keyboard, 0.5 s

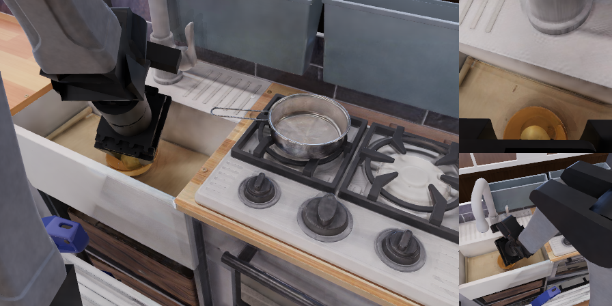R -165 431 428, -11 82 56, 96 24 -15, 31. Camera 351, -2 70 71, 100 3 0

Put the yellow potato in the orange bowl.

> r1 z17
